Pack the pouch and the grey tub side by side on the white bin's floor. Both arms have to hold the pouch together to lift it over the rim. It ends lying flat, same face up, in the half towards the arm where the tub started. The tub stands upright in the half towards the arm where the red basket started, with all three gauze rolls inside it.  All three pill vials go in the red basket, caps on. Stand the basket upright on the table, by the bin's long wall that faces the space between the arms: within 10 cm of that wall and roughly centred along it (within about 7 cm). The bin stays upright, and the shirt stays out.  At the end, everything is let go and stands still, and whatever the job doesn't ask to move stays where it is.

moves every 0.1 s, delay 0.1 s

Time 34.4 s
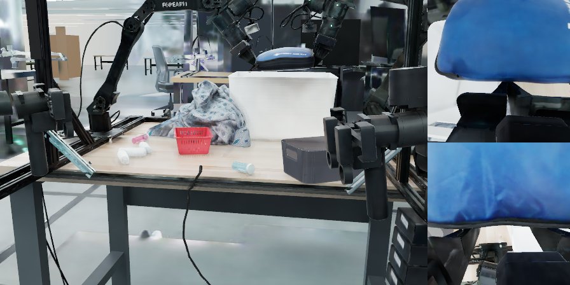C513 R579512594467594507519500598080 L535512603564577500484514402000

R510498560 L518493557501501493500
R509497560501498501500 L518492558501501492500
R508498554 L517492552502502492500
R506498549 L515492546502502492500
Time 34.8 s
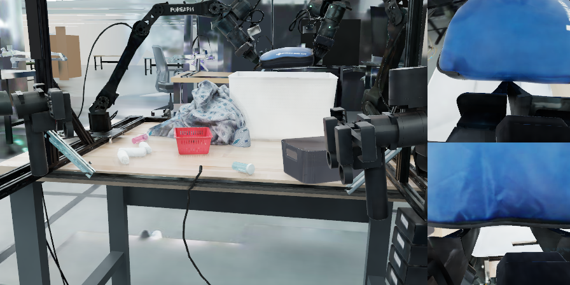C513 R584512618469595507520500598080 L540513628569572501485515402000

R502498533501498503500 L512493530502502494500
R499497520501498503500 L509494517501502495500
R496498507 L506495504500502497500
R494497502 L504495498500502497500
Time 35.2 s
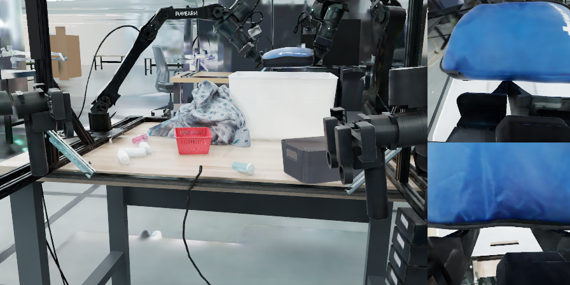C513 R587512631468595507520500598080 L543512640573569501486517402000

R493498499500498502500 L503495496
R493498499500498502500 L503495496
R494498499500498502500 L504495496
R494498499500498503500 L504494496
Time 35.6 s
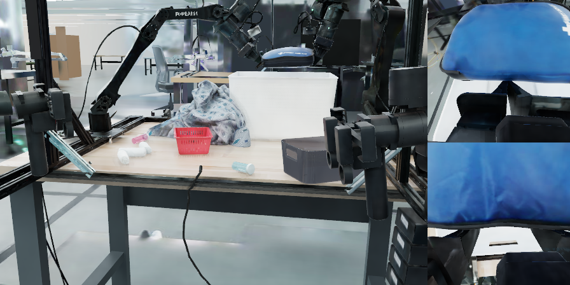C513 R587512631469595507520500598080 L543512641573568501485517402000

R493499499500498503500 L504495496
R494499499500498502500 L503495496
R494498499 L503495496
R494498498500498502500 L504495496
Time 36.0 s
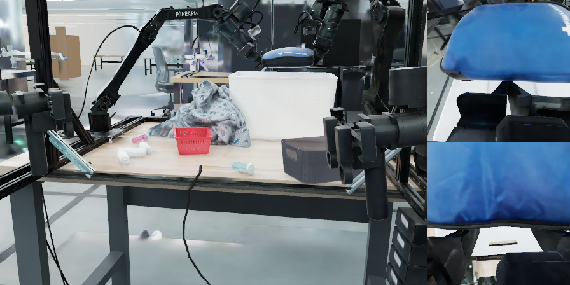C513 R587513631469595506520500598080 L543512641573568501485517402000

R493498499500498503500 L504495496
R493498499500498503500 L504495495
R494499498 L503496496
R494504499500498501500 L503501496502500500500
R493510499500498500500 L504508495504500503500
R493525499499498498500 L504522496509499507500
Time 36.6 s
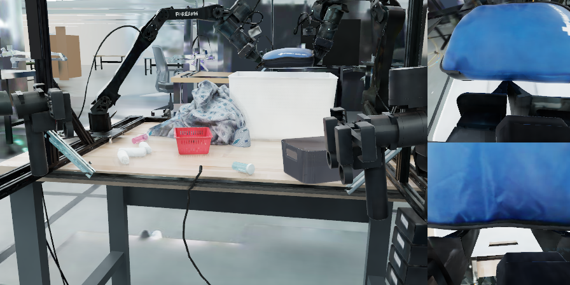C513 R587514631470595506520500598080 L543513641572569502486518403000

R493536500499498496500 L504535497512497511500
R494546500498499494500 L504545497511496513500
R494548499498498494500 L504548497509496514500
R495548499498499495500 L503547497507497512500
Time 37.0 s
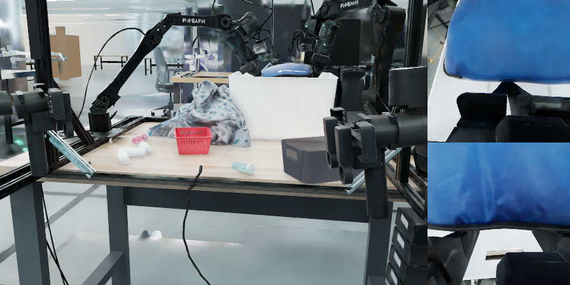C513 R587530631478598504519500598080 L543529641557581516486529405000

R496546500499499495500 L503542496506497510500
R496543500499499497500 L504538496507496508500
R496540500 L504535496509496508500
R495535500500498500500 L504531497509497507500
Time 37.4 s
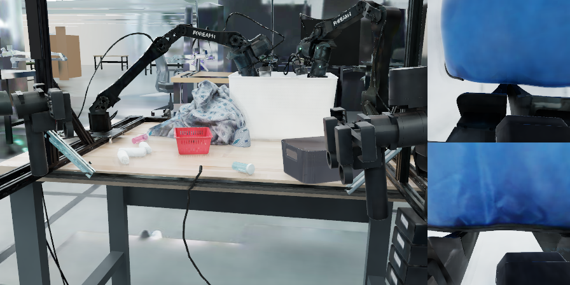C513 R587548631486599502519501598080 L542548640541587527485535408000

R495532501 L505528498507497506500
R494528501500499499500 L506524498504497504500
R494526501499499498500 L506521497503498503500
R494522500499499497500 L506518497500499501500
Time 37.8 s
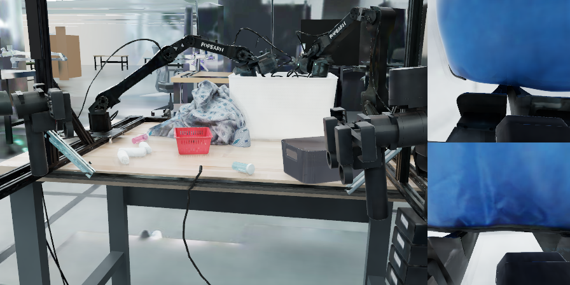C513 R587563630490600501519501598080 L542563640529589537484542411000

R494519501500499498500 L506515497498500500500
R494516501 L506513498497500499500
R494516501500500500500 L507511497497500498500
R494513501 L507508497
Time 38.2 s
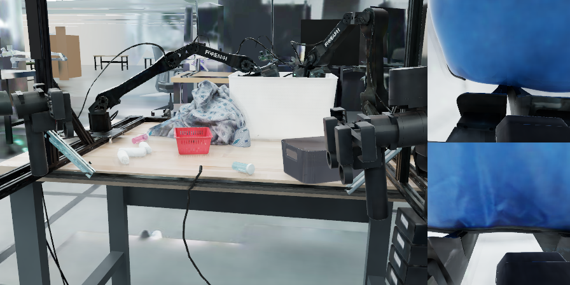C513 R587570630494600501519501598080 L542570640525590535484539409000

R494510501 L506506497499501498500
R494504501 L505502497
R493500502501498502500 L505499498
R493499501501498502500 L505498497
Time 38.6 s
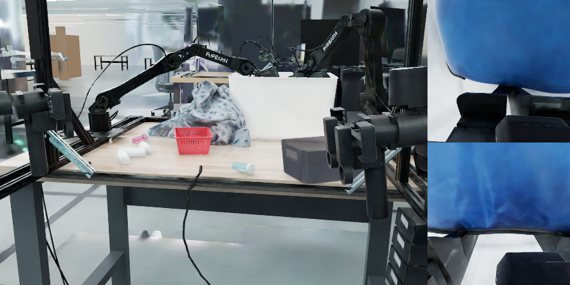C513 R588573630496600500519501598080 L542572640526590534485539409000

R493499501 L505498497
R493498501500499503500 L505498497
R493498501500498503500 L505498497
R493498501501498503500 L505498497
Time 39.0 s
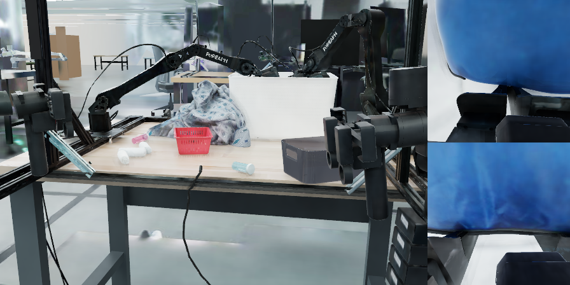C513 R588574630496600500519500598080 L542572640526590534485539409000

R493498501 L504498497
R493498501 L504498497
R493498501 L504499497
R493498501 L505499497
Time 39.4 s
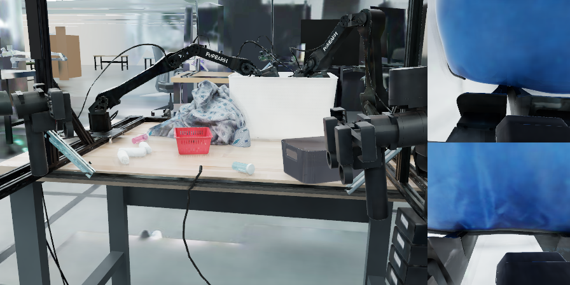C513 R588574630496600501519500598080 L542572640526590534485539409000

R493498501 L505499497
R493498501 L505498497
R499498500500499500500 L500498498
R505496499499499498500 L495499499
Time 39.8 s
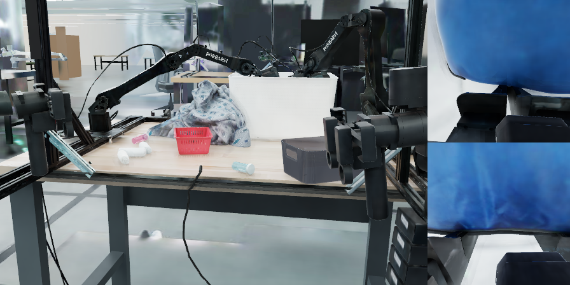C513 R588573630496600501519500598080 L542572640527590534485539409000

R503487499500499500500 L498499498
R500477499501499503500 L501499499
R499456499501499506500 L501498500
R500440499501499508500 L501497500
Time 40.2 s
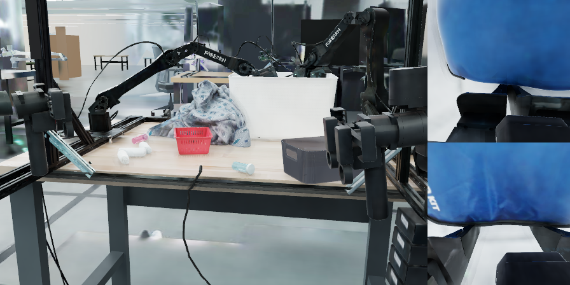C513 R587567630493600501518500598080 L542572639529590533485538409000

R499430499502500509500 L501498501
R497429497501500509500 L501498500
R492428500502500509500 L509497499498502496500
R489429500502499509500 L517497498496503493500
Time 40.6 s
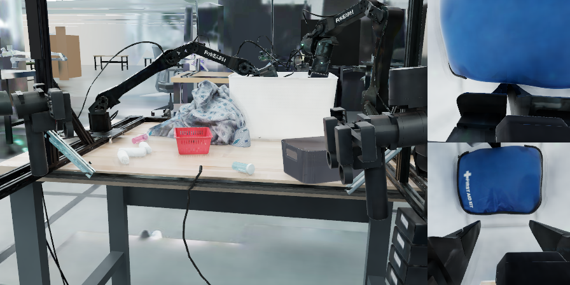C513 R586539630480598503518501598080 L543571639530590533485538409000

R489438497501499508500 L527494495493505489500
R488447494501499507500 L531494495492506486500
R489470474500497504493 L528495495496504488500
R489488455500494502493 L523497494501503492500
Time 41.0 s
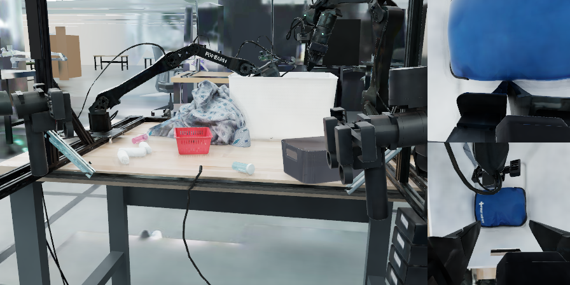C513 R582516628470595504516500599079 L553570638545586522485532407000

R488498439499492501488 L508490496501502496500
R487500432499491500492 L495484497498501498500
R487502429499491500488 L486464498496501497500
R488503429499491501492 L483448498496502495500
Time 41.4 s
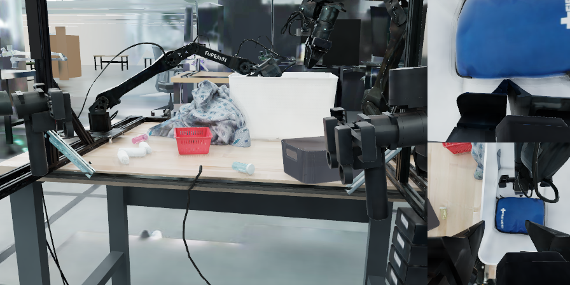C513 R577514604469595500504501600065 L555565636551583521484533407000

R487507429499491501487 L481438499495503492500
R487511430499491500491 L479436501495503491500
R488519431498491495491 L477437501494503490500
R490524433498492491495 L476436501494503490500
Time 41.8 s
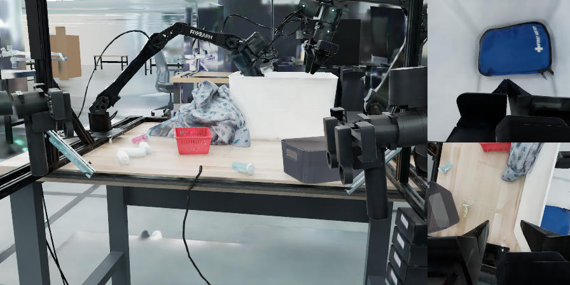C513 R572519572472596495489502599049 L547537636562577512485527405000

R490530436498491489493 L472439500493504490500
R490534437498491489495 L470443500491504490500
R490537438498491489492 L464461494492498496514
R490537438498491490495 L459477489494492501507
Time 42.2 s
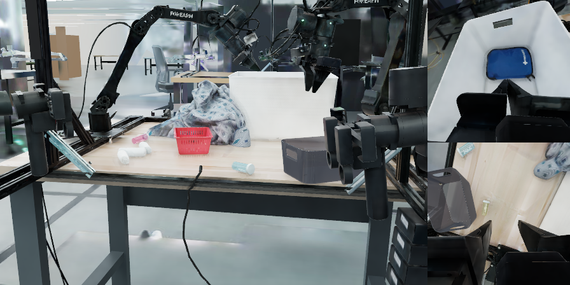C513 R569530550486599492479505598042 L537516636572570503484520403001

R490535440497491490493 L448494481495485508509
R491534441498491490495 L440501477495481511500
R493525456499494492495 L436504475495479513512
R495516470499496495500 L436505476495479513509
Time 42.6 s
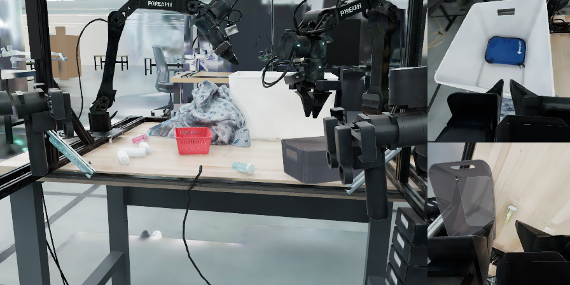C513 R565544527501599489469511594034 L516512628562577512503513401013

R497507488 L436509476495479513513
R500502496 L437513476496478513508
L439522477494478513510
L441528477491478511507
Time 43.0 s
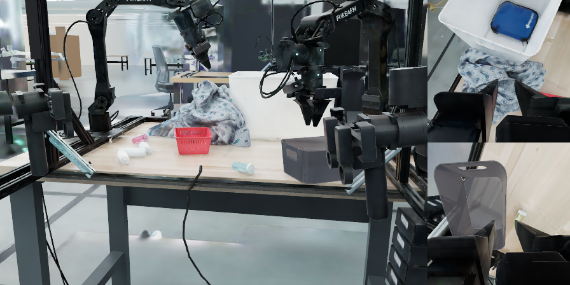C513 R564547522504599488467513594032 L490516617543588523530510405027

L445536478489479510509
L448541478489479509506
L450545480489479509508
L452546480489480509505
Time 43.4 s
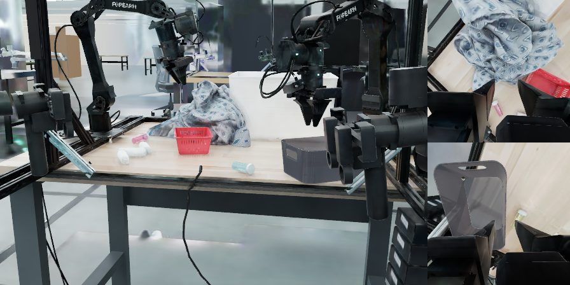C513 R564547522504599488467512594032 L468530608524595519556503417038

L453546480489480509507
L453546480489480508505
L454544481490480508508
L456542481490481508505
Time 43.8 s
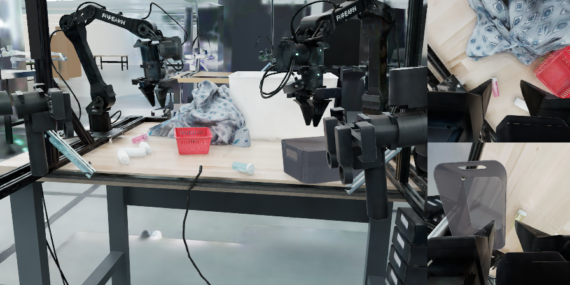C513 R564547522504599488467513594032 L449549599509599509577499436046

L467531486492486506505
L478520490495491504500
L491509496498496501500
L497503499
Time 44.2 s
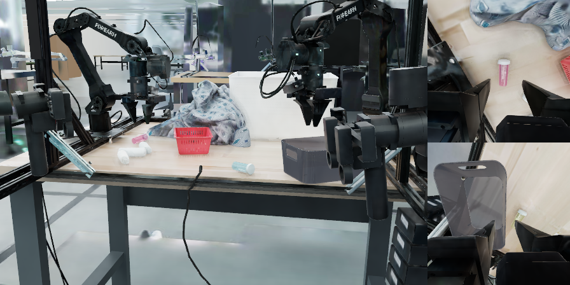C513 R564547522504599488467513594032 L437560594501600501587500450052

hold
hold
hold
L500509500
L500518500
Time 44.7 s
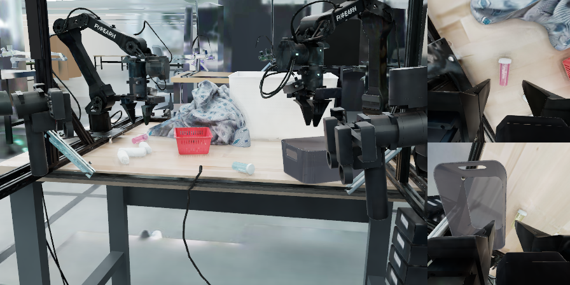C513 R564547522504599488467513594032 L436561594501600500587499451052

L499524500
L499525500500501501500
L500522500
L500519500
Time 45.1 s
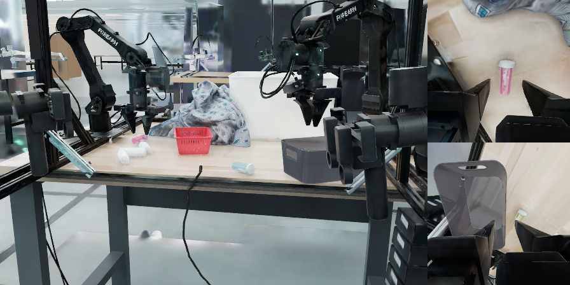C513 R564547522504599488467513594032 L436569594501600500587500451052

L500513500
L500508501
L500504500500500500460
L500502500500500500460
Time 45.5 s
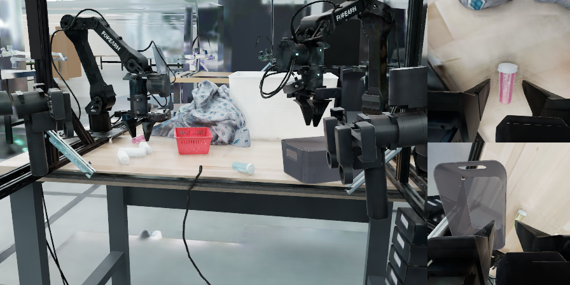C513 R564547522504599488467513594032 L436574594500600500587500450046

L499501500500500500461
L499501500500500500479
L499500500500500500479
L499500500500500500479
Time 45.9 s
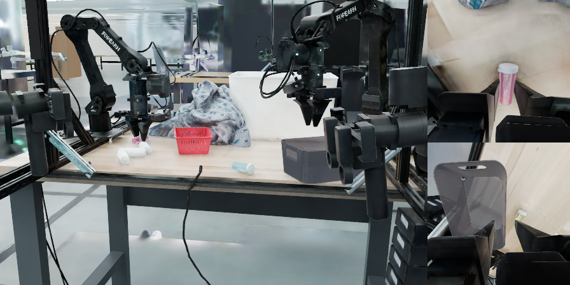C513 R564547522504599488467513594032 L436574594501600500587499450022

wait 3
L500490500500501500490
L500479500500502500490
L514466491500510500490
L527458483500518499490
L543465471500525499490
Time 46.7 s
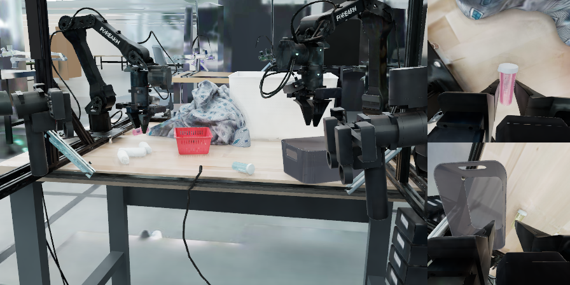C513 R564547522504599488467513594032 L441563590501600500580499440022

L552475464500527500490
L560486459500530499490
L561491459500532498490
L559496460500531499490
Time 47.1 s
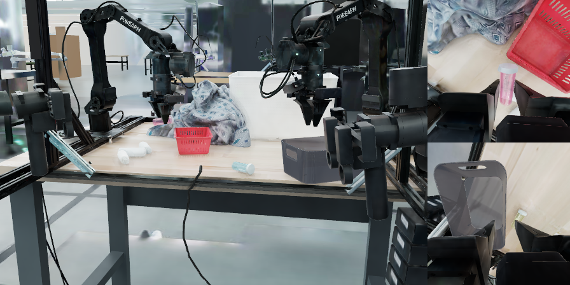C513 R564547522504599488467513594032 L461556578501600500554500416022

L559497461500529499490
L543498471501521499490
L529498480500515499490
L513499491500507500490
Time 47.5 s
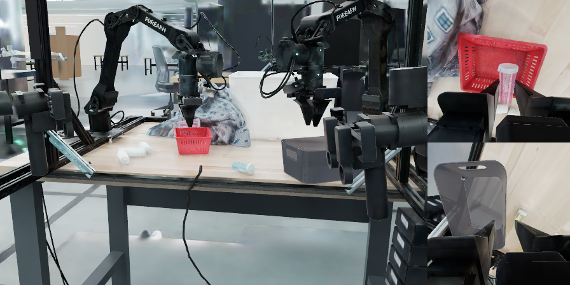C513 R564547522504599488467513594032 L481556565501600500521500402022

L505499497
hold
hold
hold
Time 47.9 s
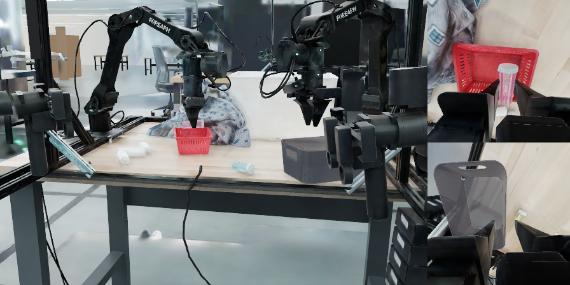C513 R564547522504599488467513594032 L484556564501600500517500401022

L501509499
L500520499
L500528500
L500529501
L500526500
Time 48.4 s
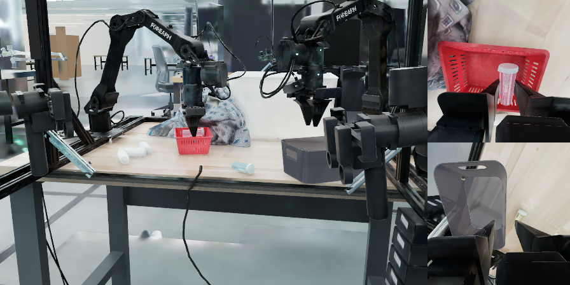C513 R564547522504599488467513594032 L483564564501600500517500401022

L501522500
L501514500
L501509499
L500504499500500500514
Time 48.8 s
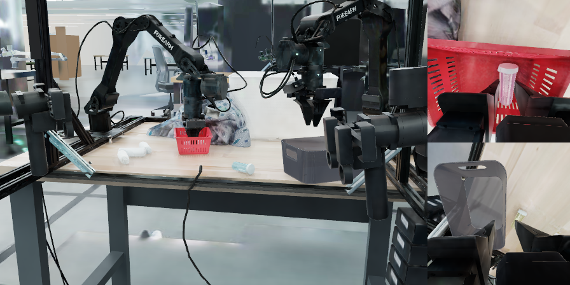C513 R564547522504599488467513594032 L484572564501600501517500401022

L499502500500500500512
L499500501500500500510
hold
hold
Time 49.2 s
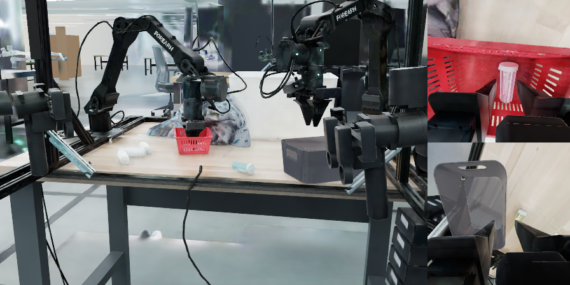C513 R564547522504599488467513594032 L483573564501600501517500401033

hold
L500491500501504498500
L500484500501509497500
L497477502502518494500
L494475504502525491500
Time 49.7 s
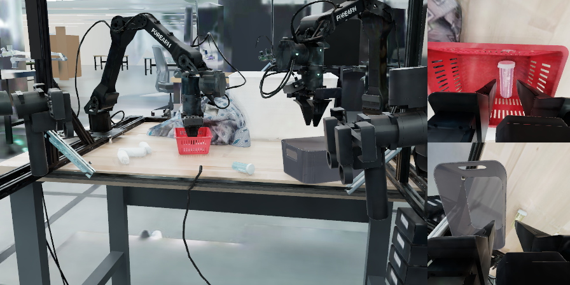C513 R564547522504599488467513594032 L483569564504600501509501400033

L492480505502532488500
L491487506502536487500
L490491506501538487500
L488491507501538487500
